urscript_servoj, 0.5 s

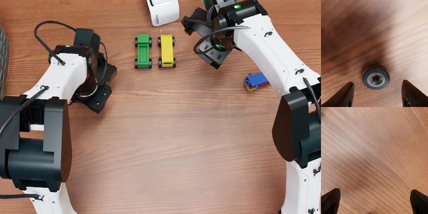R joints 18 126 107 -59 8 -32, 468 -117 102, 29 -5 -96, 73 -63 25, 70. L joints -5 116 75 -51 -1 21, 351 211 29, -2 0 -100, -47 -88 1, 43. Camera 24 60 916, 33 -3 -94, -4 -100 2
servoj([0.3118, 2.1978, 1.8722, -1.0293, 0.1323, -0.5609]) # right
rq_move(73) # right
servoj([-0.0800, 2.0194, 1.3068, -0.8851, -0.0173, 0.3707]) # left
rq_move(141) # left

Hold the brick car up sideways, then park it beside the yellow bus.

servoj([0.1541, 2.1521, 1.8478, -1.1751, 0.0147, -1.1590]) # right
rq_move(67) # right
rq_move(140) # left
